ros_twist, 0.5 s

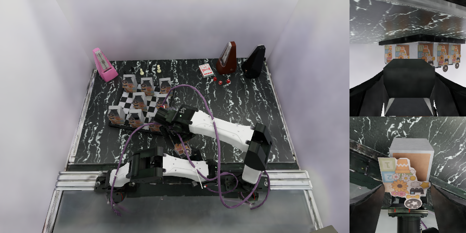R 153 3 157, 20 11 -97, 46 -89 0, 72. L 130 -14 81, 63 32 -71, -45 89 0, 62. Camera -157 -3 956, 48 3 -88, 0 -100 -3

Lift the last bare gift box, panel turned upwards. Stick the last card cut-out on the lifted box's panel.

right_twist: {linear: {x: -0.004, y: -0.003, z: -0.016}, angular: {x: -0.05, y: 0.02, z: 0.02}}
right_gripper: {position: 0.069}
left_twist: {linear: {x: 0.001, y: 0.000, z: 0.000}, angular: {x: 0.00, y: 0.00, z: 0.00}}
left_gripper: {position: 0.058}
